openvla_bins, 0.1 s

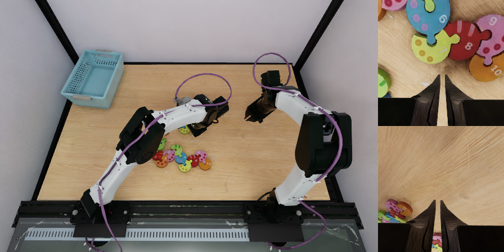R 249 -36 915, -5 16 99, 61 79 -10, 6. L 20 26 939, -30 12 95, 77 -55 32, 6. Camera 849, 0 -50 -86

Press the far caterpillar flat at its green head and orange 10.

128 128 128 128 128 128 16 129 127 126 128 128 128 21
